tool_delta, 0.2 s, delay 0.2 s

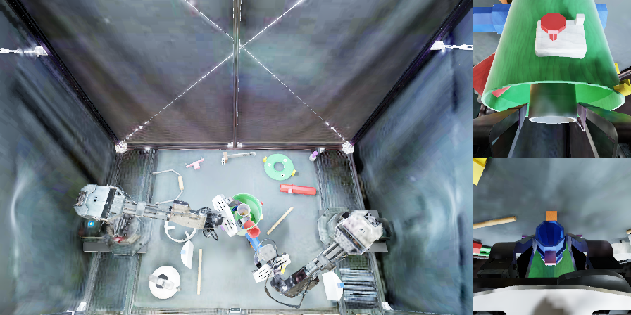R 113 1144 143, -33 72 62, -89 -1 -46, 39. L 38 1006 281, 62 71 33, -47 0 88, 53. Camera 1228, 1 89 45, 100 -1 0

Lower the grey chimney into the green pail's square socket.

R497500504500500500499 L500500500500500500499
